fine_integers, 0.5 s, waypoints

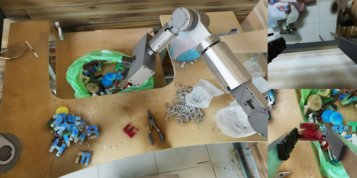R 529 17 123, -11 48 -87, 94 -22 -25, 48. L 414 536 229, 1 0 -100, 100 -1 1, 96. Camera 194 68 749, 42 -12 -90, -9 -99 10
52945,1659,12328,-21286,-15838,-2779,4824,41373,53608,22942,22286,22135,118,9588

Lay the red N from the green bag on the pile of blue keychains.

50173,3662,13986,-21262,-15855,-2785,4573,41373,53608,22942,22286,22135,118,9522
